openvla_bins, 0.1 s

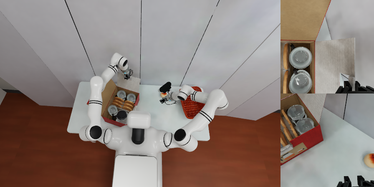R 174 49 1266, -26 15 95, 76 -57 30, 20. L -91 -138 1293, 9 19 98, 32 -94 16, 12. Camera 1355, 1 -46 -89

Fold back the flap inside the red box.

127 127 129 133 118 129 82 129 129 127 128 129 127 108
